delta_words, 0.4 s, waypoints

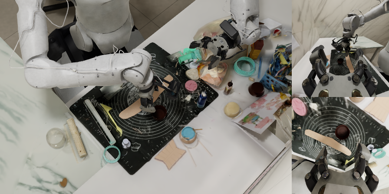R 27 1309 643, 25 97 -6, -30 2 -95, 90. L 196 1136 741, -79 -18 -59, -60 0 80, 90. Camera 1424, 0 89 45, 100 0 0

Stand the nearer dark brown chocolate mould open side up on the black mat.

R left 2 up 8 near 2 tipnear 1 open 1 L tipaway 0 close 1
